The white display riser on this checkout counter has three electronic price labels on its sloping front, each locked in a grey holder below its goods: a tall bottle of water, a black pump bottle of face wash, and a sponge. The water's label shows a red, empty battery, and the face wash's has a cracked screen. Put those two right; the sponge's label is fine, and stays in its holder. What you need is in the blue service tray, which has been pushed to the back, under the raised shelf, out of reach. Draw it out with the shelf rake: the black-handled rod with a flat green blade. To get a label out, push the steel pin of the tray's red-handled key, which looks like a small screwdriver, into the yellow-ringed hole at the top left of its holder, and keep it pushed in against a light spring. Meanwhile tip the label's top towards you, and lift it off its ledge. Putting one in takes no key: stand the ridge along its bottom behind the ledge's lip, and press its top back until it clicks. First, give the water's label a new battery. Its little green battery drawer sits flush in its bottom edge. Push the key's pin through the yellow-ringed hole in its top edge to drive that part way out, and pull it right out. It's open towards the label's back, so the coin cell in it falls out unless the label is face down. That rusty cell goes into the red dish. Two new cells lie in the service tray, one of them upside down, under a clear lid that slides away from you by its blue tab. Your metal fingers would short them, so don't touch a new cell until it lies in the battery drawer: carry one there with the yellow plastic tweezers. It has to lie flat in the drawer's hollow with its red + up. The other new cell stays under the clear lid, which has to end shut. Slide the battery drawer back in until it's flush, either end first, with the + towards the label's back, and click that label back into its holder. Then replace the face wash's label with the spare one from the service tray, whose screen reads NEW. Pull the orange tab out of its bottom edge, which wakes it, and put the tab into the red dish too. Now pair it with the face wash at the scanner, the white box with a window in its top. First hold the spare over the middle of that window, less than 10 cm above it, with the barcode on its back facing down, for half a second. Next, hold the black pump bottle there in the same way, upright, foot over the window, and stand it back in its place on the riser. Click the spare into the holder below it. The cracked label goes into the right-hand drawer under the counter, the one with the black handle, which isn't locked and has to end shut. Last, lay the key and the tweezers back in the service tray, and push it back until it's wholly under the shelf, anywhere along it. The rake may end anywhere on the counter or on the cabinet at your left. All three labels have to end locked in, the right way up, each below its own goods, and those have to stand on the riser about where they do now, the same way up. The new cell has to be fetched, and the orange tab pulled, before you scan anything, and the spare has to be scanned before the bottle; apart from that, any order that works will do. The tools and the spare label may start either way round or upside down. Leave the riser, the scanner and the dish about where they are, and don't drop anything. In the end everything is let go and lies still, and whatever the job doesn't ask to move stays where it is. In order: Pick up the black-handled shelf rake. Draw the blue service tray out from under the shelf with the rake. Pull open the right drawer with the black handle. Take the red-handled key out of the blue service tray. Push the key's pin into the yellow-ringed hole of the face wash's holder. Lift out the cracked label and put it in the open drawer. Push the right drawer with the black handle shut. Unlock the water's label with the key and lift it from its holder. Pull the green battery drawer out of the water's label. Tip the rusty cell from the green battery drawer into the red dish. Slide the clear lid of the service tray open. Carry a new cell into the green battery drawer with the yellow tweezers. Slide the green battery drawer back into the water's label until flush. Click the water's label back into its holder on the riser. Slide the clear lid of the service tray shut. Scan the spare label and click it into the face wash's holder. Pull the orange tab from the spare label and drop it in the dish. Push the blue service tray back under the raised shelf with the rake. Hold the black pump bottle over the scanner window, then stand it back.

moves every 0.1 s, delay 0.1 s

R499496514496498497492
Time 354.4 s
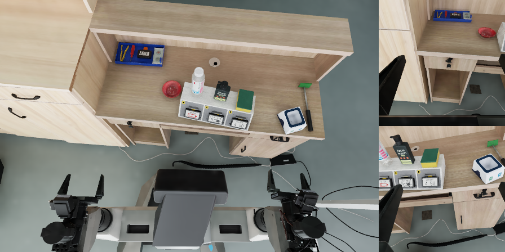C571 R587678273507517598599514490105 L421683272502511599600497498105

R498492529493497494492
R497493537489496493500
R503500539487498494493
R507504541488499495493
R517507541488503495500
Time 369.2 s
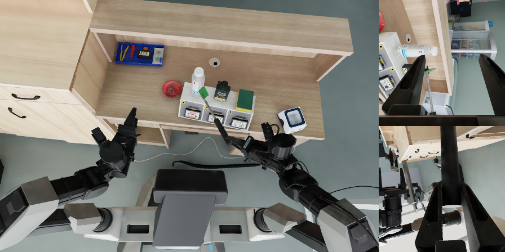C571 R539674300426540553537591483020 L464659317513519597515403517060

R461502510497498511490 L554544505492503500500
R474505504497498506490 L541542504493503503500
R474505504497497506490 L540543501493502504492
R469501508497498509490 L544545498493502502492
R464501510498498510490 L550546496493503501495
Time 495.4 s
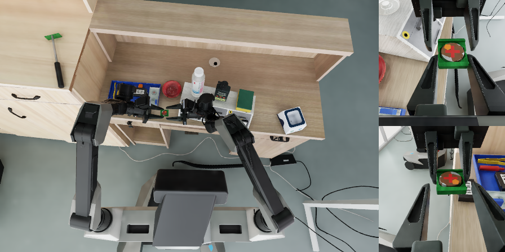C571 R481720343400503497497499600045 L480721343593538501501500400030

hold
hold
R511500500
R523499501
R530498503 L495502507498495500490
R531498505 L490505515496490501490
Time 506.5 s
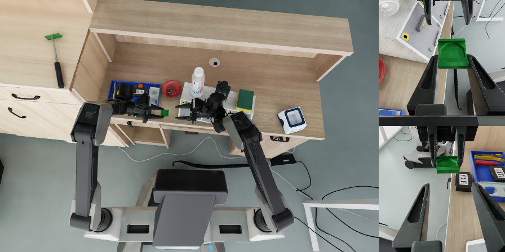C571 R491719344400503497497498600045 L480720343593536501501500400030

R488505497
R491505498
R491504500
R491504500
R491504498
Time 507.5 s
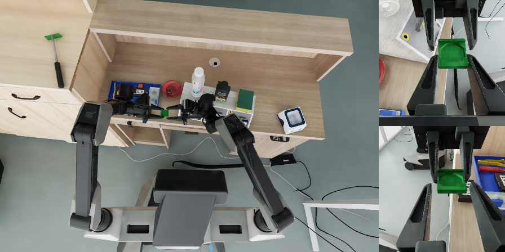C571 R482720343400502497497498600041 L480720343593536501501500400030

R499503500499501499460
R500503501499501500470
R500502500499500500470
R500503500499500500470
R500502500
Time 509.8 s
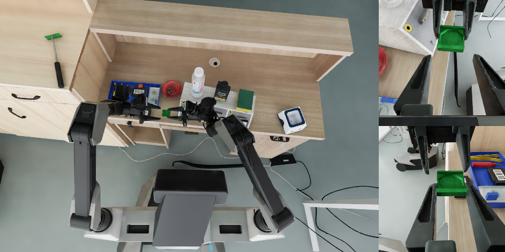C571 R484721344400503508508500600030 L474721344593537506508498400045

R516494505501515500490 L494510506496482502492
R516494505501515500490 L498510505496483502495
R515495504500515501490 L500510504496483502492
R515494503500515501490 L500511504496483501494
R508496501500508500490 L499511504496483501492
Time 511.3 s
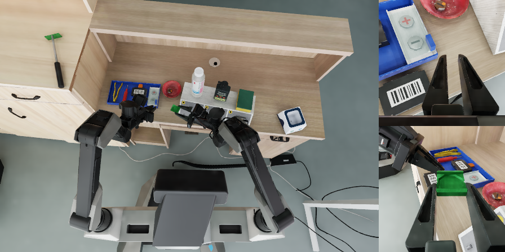C571 R493719347408503540540499592030 L466734358546554571588485454011

L502507504498492501500
L499507505498489501500
L501508504497490501500
L502508504497491501491
L501507505497489501491
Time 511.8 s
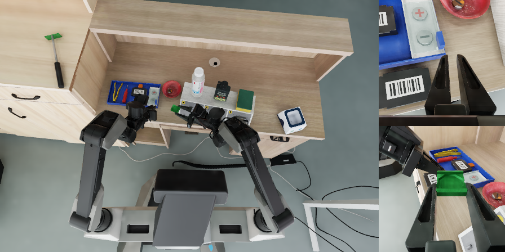C571 R493719347408503540540499592030 L466736360533557575594485470009

L501508505497489501500
L503506502498494501500
L503504501
L502502500
L501502500
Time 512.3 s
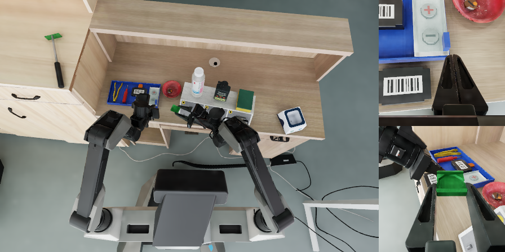C571 R493719347408503540540499592030 L466738362522560577598486483000

L501502499
L501502500
hold
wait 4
L499512504
L499524508500499499500
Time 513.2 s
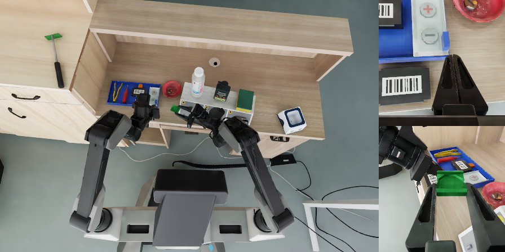C571 R493719347408503540540499592030 L466739362522560577598486483000

L498523511
L497513514
L498501523
L499496529
L499496533
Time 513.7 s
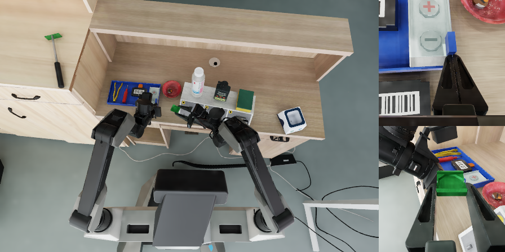C571 R493719347408503540540499592030 L467746368521561577598485485000

L498499531
L497499522
L497499518
L498499517
L498499517
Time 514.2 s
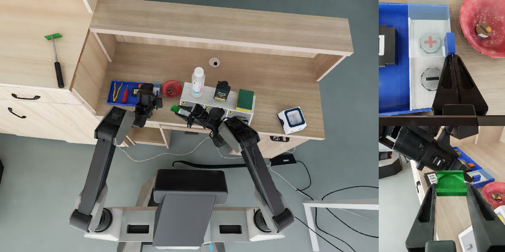C571 R493719347408503540540499592030 L468746379521560577598485485000

L497499514
L497499510
L497499509
L497499509
L497499510
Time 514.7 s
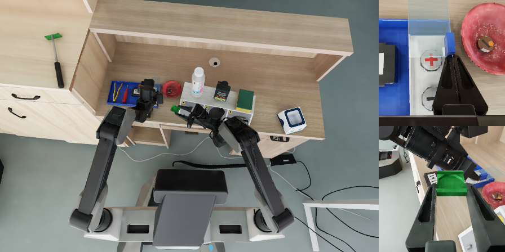C571 R493719347408503540540499592030 L468746384521560577598485485000

L497499509
L497499509
L497499506
L497499503
L497499501
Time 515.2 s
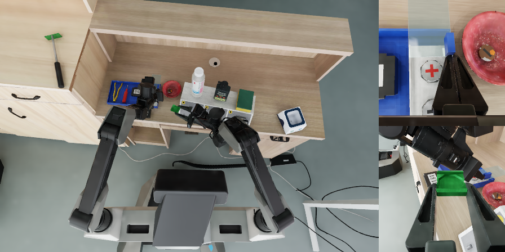C571 R493719347408503540540499592030 L468746387521560577598485485000

L496499501
L497499501
L497499501
L497499501
L498500501
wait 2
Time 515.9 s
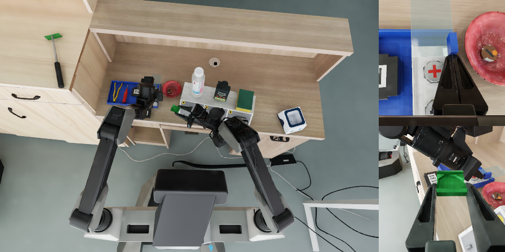C571 R493719347408503540540499592030 L468746387521560577598485485000

hold
L496485494
L491471488
L478475489501500502514
L467487494502499503508
L461502494499498503505
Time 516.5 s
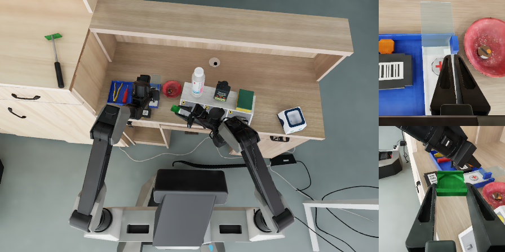C571 R493719347408503540540499592030 L463737385521558578598487484006

L460510492497498503504
L462507494499499502506
L463503496501499502500
L462504495500498503507
L462505495499498503507
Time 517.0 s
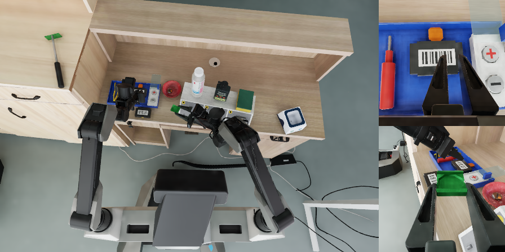C571 R493719347408503540540499592030 L445741383517561578599491486013

L463504495
L462504495500498502507
L462505495500498503506
L466506495500498503500
L477504497
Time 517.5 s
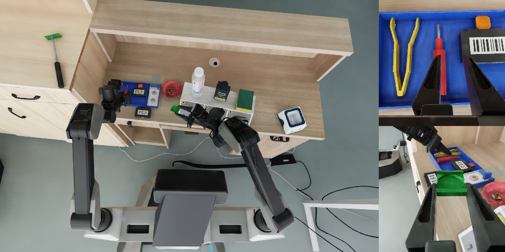C571 R493719347408503540540499592030 L427743381512561578599496487024

L482504496499499501507
L484504497499500501507
L483504497
L484503497
L488502498500499501500
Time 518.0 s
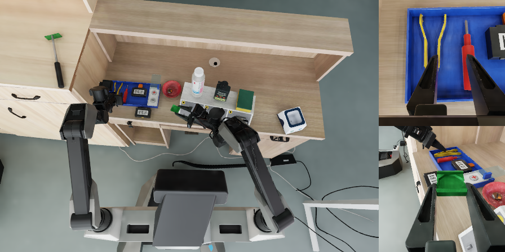C571 R493719347408503540540499592030 L418743381510561579599498488031

L491503498
L493504497
L493504497
L492504497
L493504498
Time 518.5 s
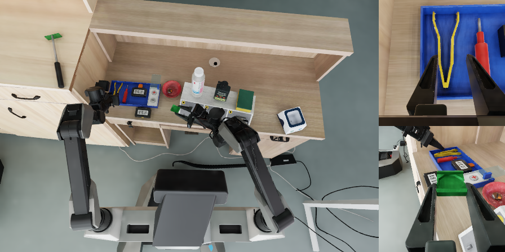C571 R493719347408503540540499592030 L414743381509561579599499489031

L496504498
L499503499
L501502499
L501502499
L501503499
L501502499
L501502499
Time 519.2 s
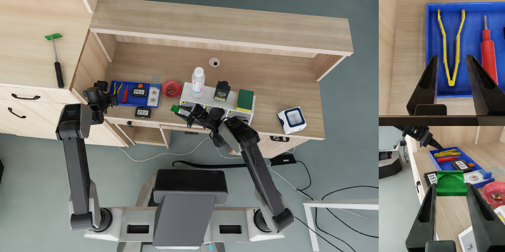C571 R493719347408503540540499592030 L412744380509561579599499489031

hold
hold
L502506507500501501500
L504510513
L504512515500501501500
L505508512
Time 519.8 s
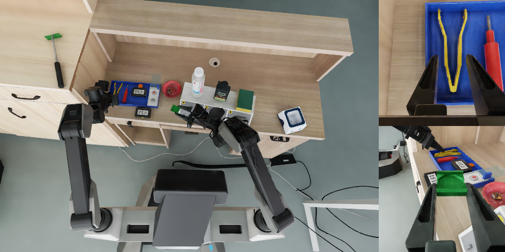C571 R493719347408503540540499592030 L412747383510562578599499488031

L504505510
L503504509
L503505508
L502505507500500501500
L502504507
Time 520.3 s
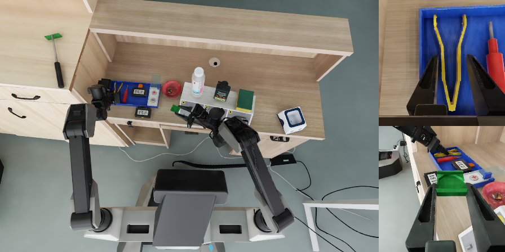C571 R493719347408503540540499592030 L413750387510561578599500487031

L502503507
L503503506
L502502504500500500485
L502501502500500500485
L502500501500500500491
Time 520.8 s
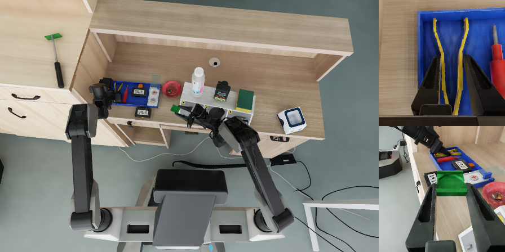C571 R493719347408503540540499592030 L414751389510561578599500487022

hold
hold
hold
hold
hold
hold
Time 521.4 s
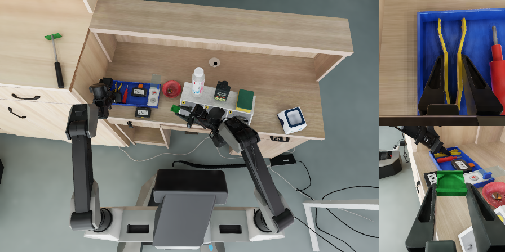C571 R493719347408503540540499592030 L414751389510562578599500488017

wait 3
L499490499
L498480497
L508471495498500500500
L517465496497500500500
L530473495495500500500
L536483493494500501500
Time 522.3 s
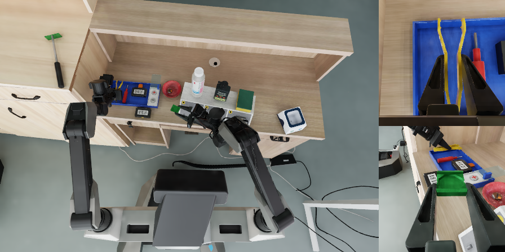C571 R493719347408503540540499592030 L418743387510565576599500487017

L534491492494500501500
L534493491493500500500
L533493491493499500500
L532489494494500500500
L534487495495500500500
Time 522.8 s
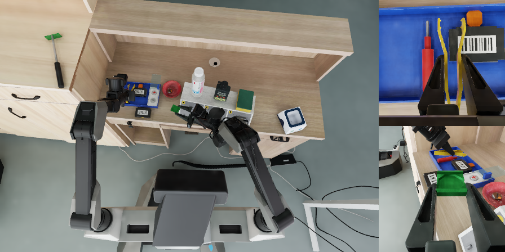C571 R493719347408503540540499592030 L435741381508575566599500488017

L534489494494499501500
L533491493494500501500
L534490494495501500500
L530492494495500500500
L527492496495499501500
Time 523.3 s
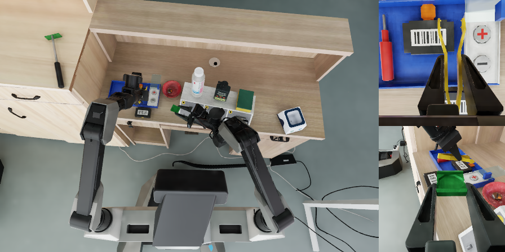C571 R493719347408503540540499592031 L450738378507581558599500488017

L520495497496500501500
L515501498498500500500
L510505499498499500500
L507508498
L506506499499499500500
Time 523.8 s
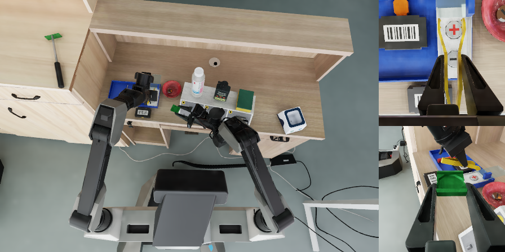C571 R493719347408503540540499592031 L460737375506585552599500488017

L504504499
L501504501499499500504
L499505501
L497506501
L496506501
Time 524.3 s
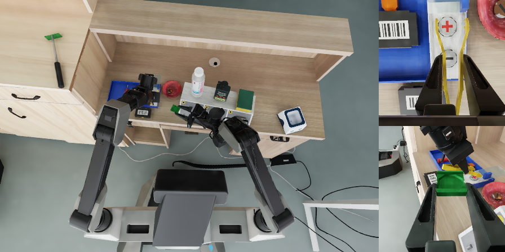C571 R493719347408503540540499592031 L463740375506586551599500489021

L496504501
L496502501
L496501500
L496500501
L496500501
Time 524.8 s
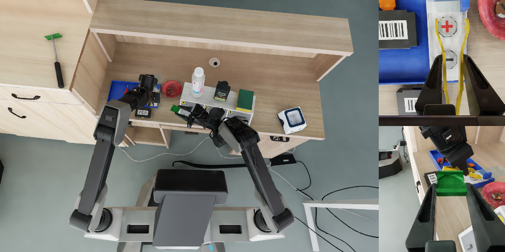C571 R493719347408503540540499592031 L463742375506586551599500489021

L496499501
L497499500
L497499501
L498500500
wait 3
L500501501
L499502503501500500500
L499502504
L498504503
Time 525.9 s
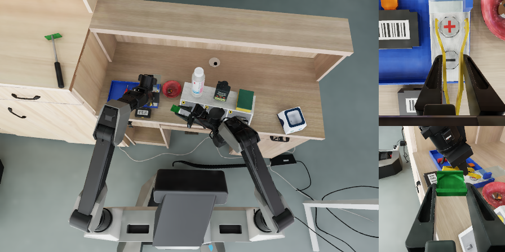C571 R493719347408503540540499592031 L462742375506586551599500489021

L499507501
L500507501
L500507500
L500507500
L500505500500501500494
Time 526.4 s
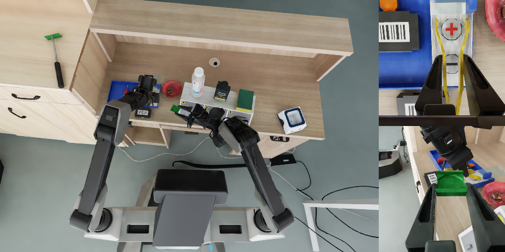C571 R493719347408503540540499592031 L462744376506585552599499490021

L500504499499501500494
L499502499
hold
L499502500
hold
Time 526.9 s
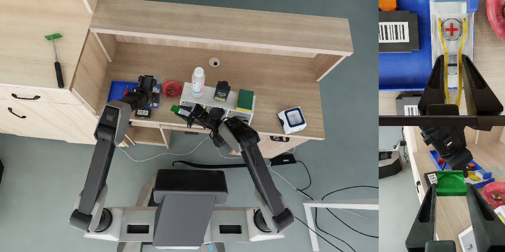C571 R493719347408503540540499592031 L462745376506585552599499490017

L499502499
L499502499
L499499500
L500496501
L500496500
L500496500
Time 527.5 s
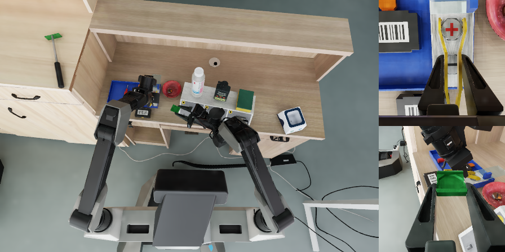C571 R493719347408503540540499592031 L461745376506586551599499489017

L501492500
L502489500
L505485497
L510481495
L509485497
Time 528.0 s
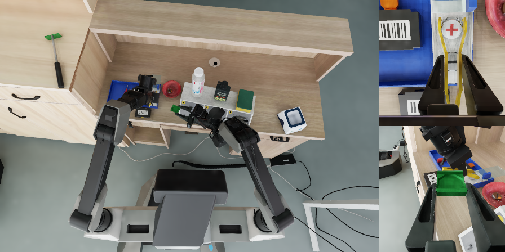C571 R493719347408503540540499592031 L461743375506587550599500489017

L509491499
L505497499
L503497500
L503497500
L504497500
L503498500
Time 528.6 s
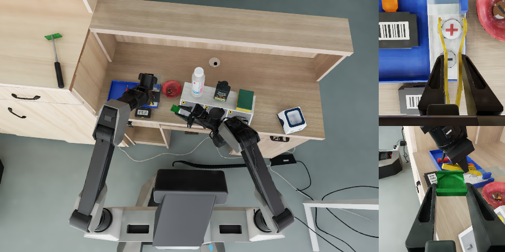C571 R493719347408503540540499592031 L463739375506586551599500489017

L503498500
hold
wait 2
L500485497
L500472493
L505464486501504500500
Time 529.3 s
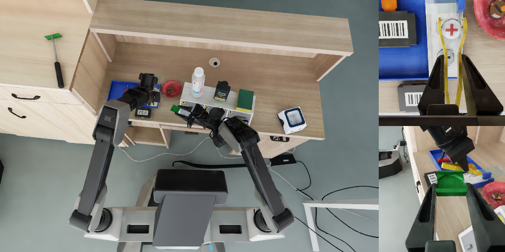C571 R493719347408503540540499592031 L463738374506586551599499489017

L509466480501507500500
L508479481500506500500
L508481480500507500500
L508479477500508500500
L507482479499506500500
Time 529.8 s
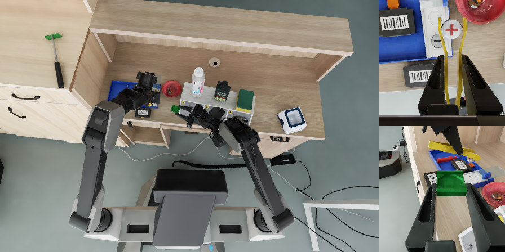C571 R493719347408503540540499592031 L466724365510586551598500480017

R491501504 L508479480500507500500
R481502508 L509478476499508500500
R481502507 L508483479499507500500
R482504504 L508482482500506500500
R484505505 L506485482499506500500
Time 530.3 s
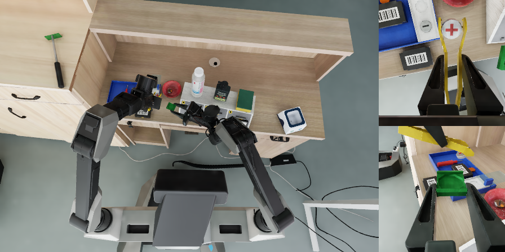C571 R488718350408502540540499592031 L469713356515585550595500470017

R485503505 L507487482499506500500
R487504504 L506487486500505500500
R493504502 L503493491500503500500
R493504502 L503501495
R492503503 L503506496499502500500
